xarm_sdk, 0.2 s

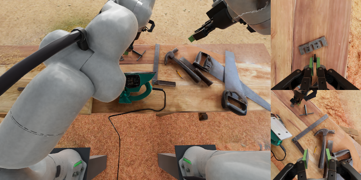R 512 -270 273, 30 33 -90, 73 -68 0, 45. L 632 38 21, -22 34 -91, 98 8 -20, 10. Camera 68 5 694, 40 -3 -91, -2 -100 2
right.set_servo_cartesian([512.0, -269.7, 273.1, -179.8, -26.2, 46.9])
right.set_gripper_position(440)
left.set_servo_cartesian([632.1, 37.8, 20.5, -167.5, -20.6, 90.1])
left.set_gripper_position(99)

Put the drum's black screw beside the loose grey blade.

right.set_servo_cartesian([511.9, -269.7, 273.3, -179.8, -26.2, 46.9])
right.set_gripper_position(434)
left.set_servo_cartesian([639.1, 42.6, 21.5, -168.9, -21.4, 88.9])
left.set_gripper_position(3)
